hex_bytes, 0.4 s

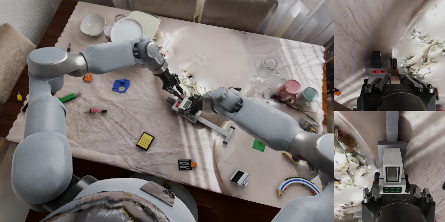R 77 938 369, -48 83 28, -52 -1 -86, 66. L 68 950 429, 53 79 -31, 51 -1 86, 21. Camera 1011, 0 94 35, 100 0 0

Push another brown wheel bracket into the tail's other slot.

7D281180B7F17E4803C297F27ED7F0800800800A7F
